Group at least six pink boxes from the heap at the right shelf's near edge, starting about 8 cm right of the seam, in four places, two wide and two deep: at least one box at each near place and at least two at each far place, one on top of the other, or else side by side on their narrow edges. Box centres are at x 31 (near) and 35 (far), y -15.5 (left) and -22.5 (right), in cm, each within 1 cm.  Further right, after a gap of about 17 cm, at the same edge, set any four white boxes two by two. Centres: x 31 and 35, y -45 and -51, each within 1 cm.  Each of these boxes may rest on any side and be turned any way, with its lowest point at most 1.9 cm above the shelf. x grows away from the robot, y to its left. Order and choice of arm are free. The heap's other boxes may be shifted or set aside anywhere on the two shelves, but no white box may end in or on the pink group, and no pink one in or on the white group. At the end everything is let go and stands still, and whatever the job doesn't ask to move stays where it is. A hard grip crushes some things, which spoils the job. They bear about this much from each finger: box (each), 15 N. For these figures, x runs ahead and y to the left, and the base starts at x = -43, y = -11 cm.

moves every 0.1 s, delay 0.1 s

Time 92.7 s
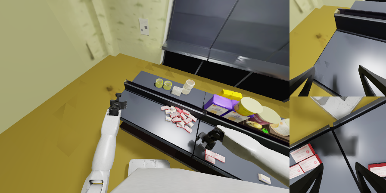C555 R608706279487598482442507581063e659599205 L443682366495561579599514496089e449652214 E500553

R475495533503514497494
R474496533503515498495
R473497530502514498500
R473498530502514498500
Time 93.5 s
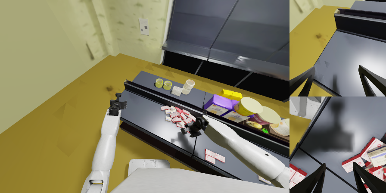C555 R590705300491599490480508598055e645618215 L443682366495561579599514496089e449652214 E500553

R473498530502514498500
R473498529502514498500
R473498530502514497500e476516524
R473498530502514497500e476514525
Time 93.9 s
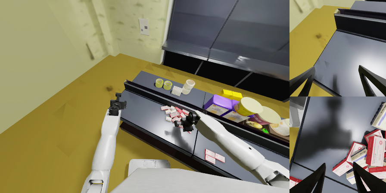C555 R581705310494600493501507600055e635627221 L443682366495561579599514496089e449652214 E500553

R474497532502514498500
R474497533503513498500
R474498530502512498500
R473499529501510498500
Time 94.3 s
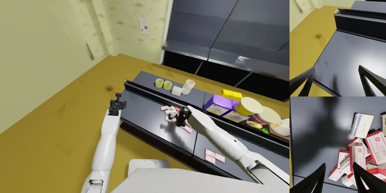C555 R572704321497600496521504598055e626632230 L443682366495561579599514496089e449652214 E500553

R472500529501507499500e464515521
R474500530502505499500e463514520
R474501526501505500500
R482502515
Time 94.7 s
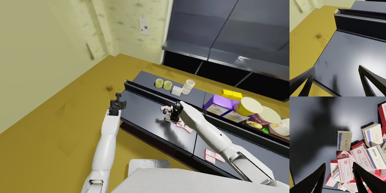C555 R563705332499600497531503595055e614637238 L443682366495561579599514496089e449652214 E500553

R489505514501502500500
R494509512e478509502
R497509509e478509499
R493510502
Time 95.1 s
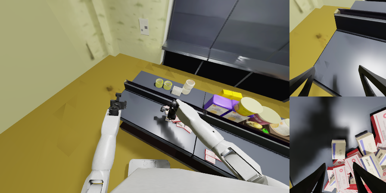C555 R560707337500600498534502594055e607639242 L443682366495561579599514496089e449652214 E500553

R493512496
R499511498
R500509500e487507494
R500508500e485508493
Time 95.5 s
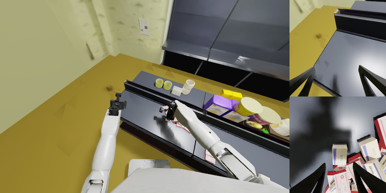C555 R559711337499600498533502594055e603641241 L443682366495561579599514496089e449652214 E500553

R496506499
R495507496
R499507499
R501506501e488505496
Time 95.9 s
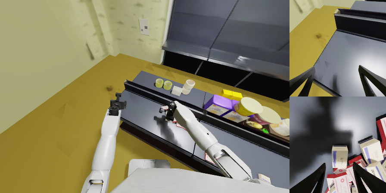C555 R558713336499600498533503594055e599643239 L443682366495561579599514496089e449652214 E500553

R500503501e489505496
R497502500
R497501498
hold
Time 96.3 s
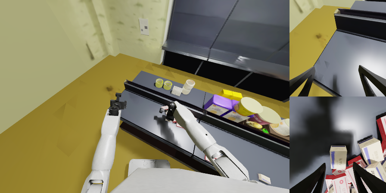C555 R559714337500600498534502594055e596644238 L443682366495561579599514496089e449652214 E500553

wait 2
R499502500
R499503500
R498507500
R498510500e486505496
R498513500e483506495
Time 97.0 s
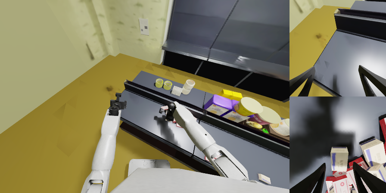C555 R558716337499600498533502594055e595644238 L443682366495561579599514496089e449652214 E500553

R496515498
R496513498
R499510500
R500505501500501500495
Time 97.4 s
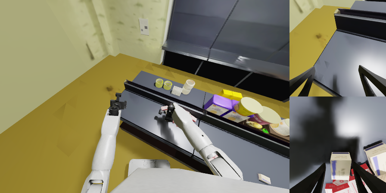C555 R558721336499600497533503594055e591646237 L443682366495561579599514496089e449652214 E500553

R499501501500501500495e494502498
R499499502501500501494e494502498
R499500501501500501494
R499501499500500500494
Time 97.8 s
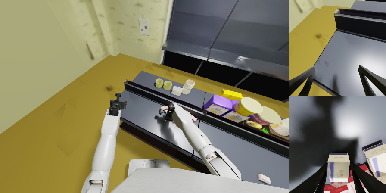C555 R558722337499600498534502594047e589646236 L443682366495561579599514496089e449652214 E500553

R499500500500500500494
R500499502500500500494
R500500501500500500494
hold
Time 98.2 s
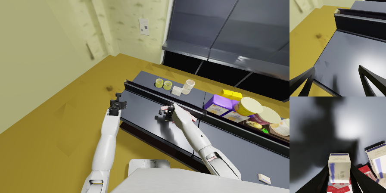C555 R558722336499600497534503594037e589646236 L443682366495561579599514496089e449652214 E500553

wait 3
R501497500
R502494500
R502486501
R502479502501500499500
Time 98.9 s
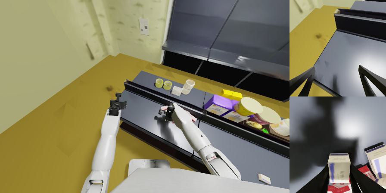C555 R557721336498600497534503594037e589646236 L443682366495561579599514496089e449652214 E500553

R504472503502502498500e505499498
R503468502501504498500e505500497
R501466501501507499500
R500467499501507500500
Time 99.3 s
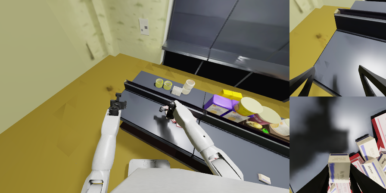C555 R558709337500600498538502593037e591646236 L443682366495561579599514496089e449652214 E500553

R502475500502505499500
R505484500501504499500
R503493500e495502497
R502498500e493503496
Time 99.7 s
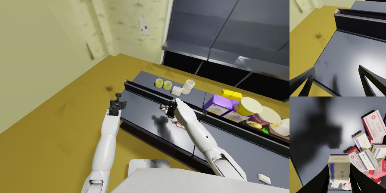C555 R558700337500600499544500590037e593645236 L443682366495561579599514496089e449652214 E500553

hold
R496502496
R498502497
R500501498
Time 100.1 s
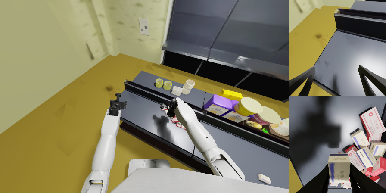C555 R559700338501600500545500589037e592646235 L443682366495561579599514496089e449652214 E500553

hold
hold
R505500497
R510501494
R519501487
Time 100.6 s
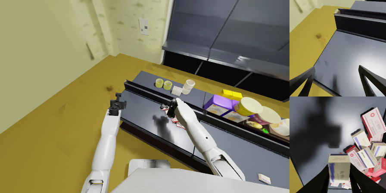C555 R558700337500600500544500590037e592646234 L443682366495561579599514496089e449652214 E500553

R529500483e510503477
R534499479e512502473
R531501477
R528502475
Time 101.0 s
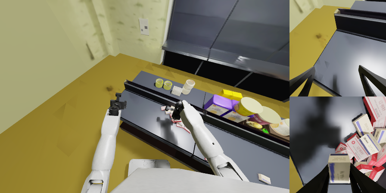C555 R568699331500600500545500589037e596647226 L443682366495561579599514496089e449652214 E500553

R532500476
R535499478
R534500478
R532501478
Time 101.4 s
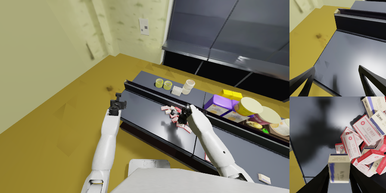C555 R579699321500600499545501589037e603646217 L443682366495561579599514496089e449652214 E500553

R531501477
R531501477
R532501477
R531501477
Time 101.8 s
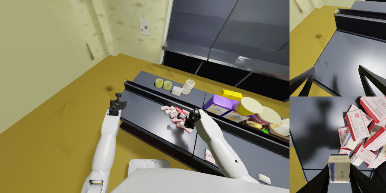C555 R590699313499600499545501589037e610643207 L443682366495561579599514496089e449652214 E500553

R532501477
R531501477
R531501477
R531501477e523484477
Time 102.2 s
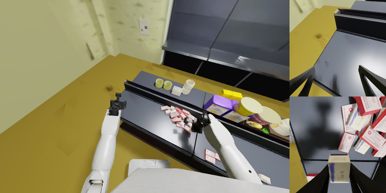C555 R602699304500600499545501589037e615640197 L443682366495561579599514496089e449652214 E500553

R531501477e525483477
R535501477
R535501478
R530502476
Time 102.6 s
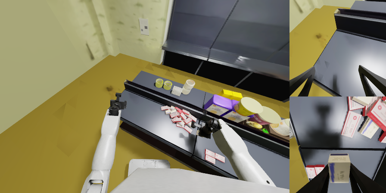C555 R614699296500600499545501589037e622635189 L443682366495561579599514496089e449652214 E500553

R529502476e518482478
R530502476e520480479
R533500477
R534500478
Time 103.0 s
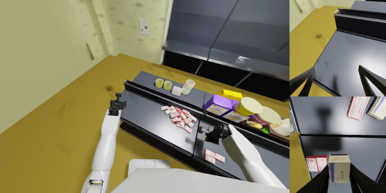C555 R625700287499600499545501589037e627629180 L443682366495561579599514496089e449652214 E500553

R530503476
R529504475
R530503476
R531502477e511483483
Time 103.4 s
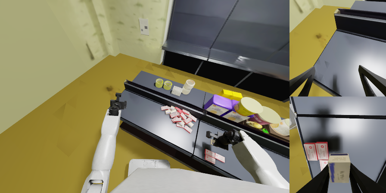C555 R636700278499600499545501590037e630624172 L443682366495561579599514496089e449652214 E500553

R531502477e511482483
R532502476
R532502477
R530503477
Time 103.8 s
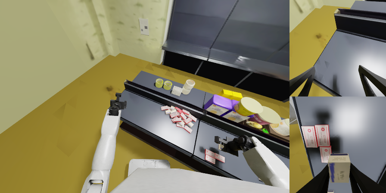C555 R648700270500600500545501590037e633618166 L443682366495561579599514496089e449652214 E500553

R530503477
R531503476
R530503476
R529504476
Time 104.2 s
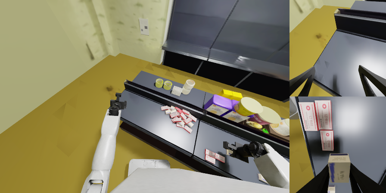C555 R659701261500600499544501590037e633615161 L443682366495561579599514496089e449652214 E500553

R530504477e492500489
R530503477e490503490
R529503477
R528504477
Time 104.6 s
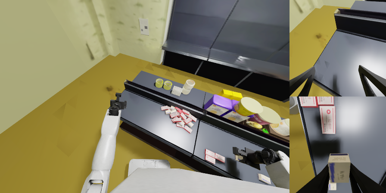C555 R671701253500600500544500590037e632613157 L443682366495561579599514496089e449652214 E500553

R530504476
R531503478e491506496
R531503478e489509498
R528505479
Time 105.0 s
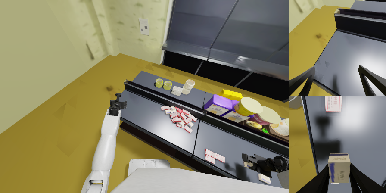C555 R683702243501600499544500590037e631612155 L443682366495561579599514496089e449652214 E500553

R525507478
R529505479e495505501
R529503481e493508503
R517503490
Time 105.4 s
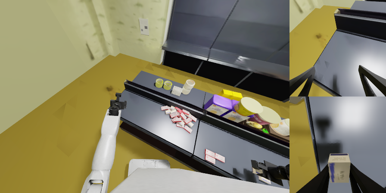C555 R694704234501600499544501590037e629614155 L443682366495561579599514496089e449652214 E500553

R508510493
R509512495e493511507
R508510497e492513508
R503509501
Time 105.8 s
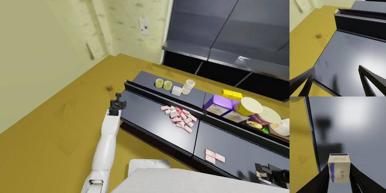C555 R698707231501600498544501590037e628616157 L443682366495561579599514496089e449652214 E500553

R500510501
R501509500
R502508501e494509506
R502506502e493510507
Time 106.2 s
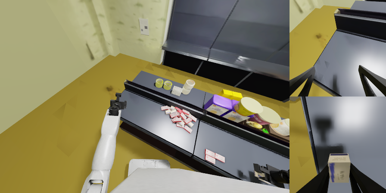C555 R698711230500600498545501590037e626619159 L443682366495561579599514496089e448652214 E500553

R499508503
R499509501
R501506499
R501503501
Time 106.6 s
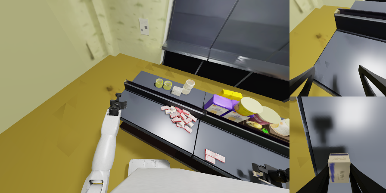C555 R699713231500600499545501589037e625622161 L443682366495561579599514496089e448652214 E500553

hold
R501499502
hold
hold
